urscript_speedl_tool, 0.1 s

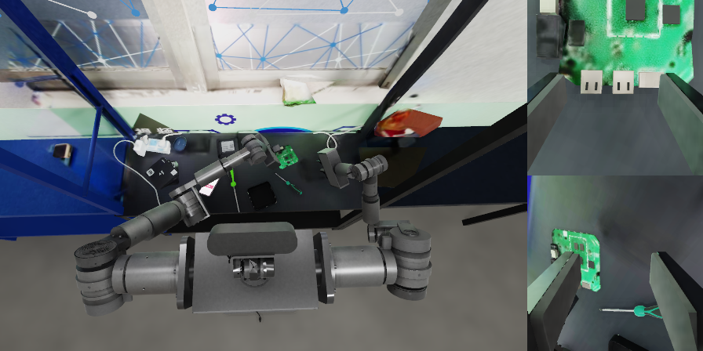R 258 1138 438, -22 88 42, 41 47 -78, 34. L 67 1238 520, 38 91 16, 46 -3 -89, 46. Camera 1280, 1 95 33, 100 -1 0

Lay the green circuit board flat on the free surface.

speedl(in_tool([0.000, 0.000, 0.000, 0.00, 0.00, 0.00]), a=5) # right
rq_move(146) # right
speedl(in_tool([-0.001, -0.002, -0.119, 0.01, 0.00, 0.03]), a=5) # left
rq_move(114) # left
